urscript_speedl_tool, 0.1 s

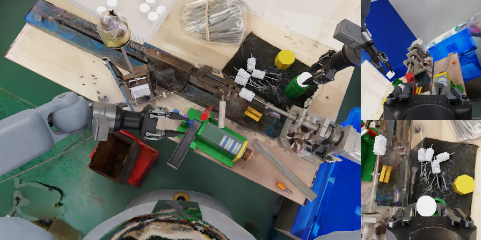R 392 871 377, -27 96 5, 41 6 91, 40. L 9 808 206, 94 35 -2, -23 59 -78, 42. Camera 1044, 0 96 27, 100 0 0

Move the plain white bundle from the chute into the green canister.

speedl(in_tool([-0.051, 0.047, 0.046, -0.13, -0.19, -0.09]), a=5) # right
rq_move(182) # right
speedl(in_tool([-0.019, -0.069, 0.040, 0.11, 0.08, -0.23]), a=5) # left
rq_move(150) # left
